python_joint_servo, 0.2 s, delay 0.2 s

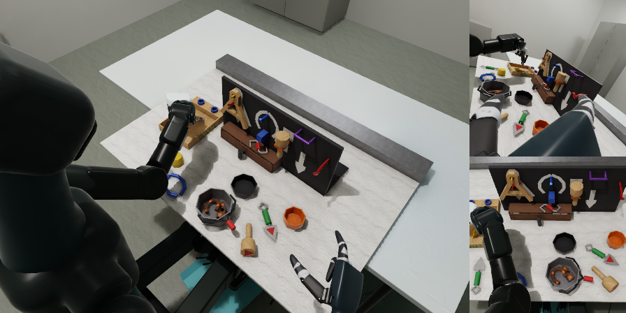R joints 1 -52 -23 -13 23 -3 27, 382 -349 257, 48 88 -6, 83 -43 36, 95, tips -2 28 199, 4 137 199, -12 80 139, -35 88 135, -57 99 133. L joints -59 -11 41 22 141 15 -48, 578 310 93, 26 1 -97, 49 86 14, 37, tips -16 77 182, -7 167 173, 5 111 123, 28 117 119, 51 127 115. Camera 28 -422 942, 47 43 -77, 67 -74 0
right.servo_j([0.019, -0.911, -0.397, -0.227, 0.402, -0.047, 0.465])
right.gripper.move(0.095)
right.move_thumb(-0.002, 0.028, 0.199)
right.move_index(0.004, 0.137, 0.199)
right.move_middle(-0.012, 0.080, 0.139)
right.move_ring(-0.035, 0.088, 0.135)
right.move_little(-0.057, 0.099, 0.133)
left.servo_j([-1.035, -0.185, 0.713, 0.381, 2.453, 0.267, -0.829])
left.gripper.move(0.037)
left.move_thumb(-0.016, 0.077, 0.182)
left.move_index(-0.007, 0.167, 0.173)
left.move_middle(0.005, 0.111, 0.123)
left.move_ring(0.028, 0.117, 0.119)
left.move_little(0.051, 0.127, 0.115)

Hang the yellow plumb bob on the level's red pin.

left.servo_j([-1.157, -0.036, 0.787, 0.575, 2.441, 0.261, -1.091])
left.gripper.move(0.044)
left.move_thumb(-0.016, 0.078, 0.183)
